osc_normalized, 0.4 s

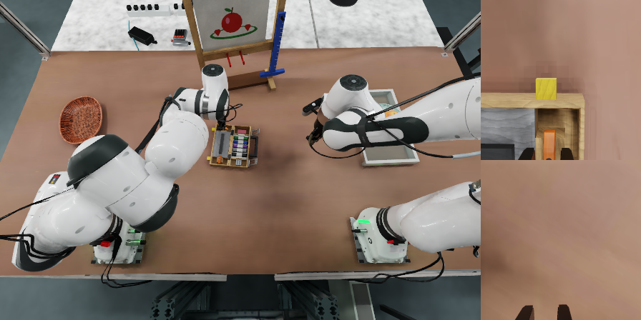R 343 -291 117, 0 -1 -100, 56 -83 0, 19. L 454 111 55, 0 1 -100, 100 -9 0, 21. Camera -58 18 928, 36 1 -93, 0 -100 -1

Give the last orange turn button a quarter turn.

[0.000, 0.000, 0.000, 0.000, 0.000, 0.000, 0.55, -0.001, -0.002, -0.032, 0.000, 0.000, 0.000, 0.55]
